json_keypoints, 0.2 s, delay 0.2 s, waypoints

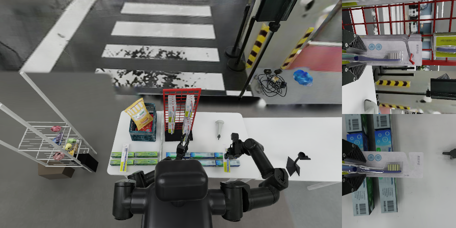R 368 -421 105, 9 -1 -100, -9 -100 0, 21. L 528 -98 160, 94 -32 -11, -32 -95 1, 21. Camera -89 33 1429, 54 0 -84, 1 -100 1
{"right": {"points": [357.4, -420.1, 224.7, 369.9, -400.4, 105.3, 366.0, -441.1, 105.1]}, "left": {"points": [415.0, -59.6, 173.1, 521.4, -117.2, 160.3, 534.5, -78.7, 160.0]}}

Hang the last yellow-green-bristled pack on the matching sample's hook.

{"right": {"points": [356.1, -417.6, 230.8, 367.8, -401.7, 111.2, 364.4, -435.8, 111.2]}, "left": {"points": [414.3, -58.8, 172.8, 518.2, -123.9, 160.3, 536.4, -70.2, 159.9]}}
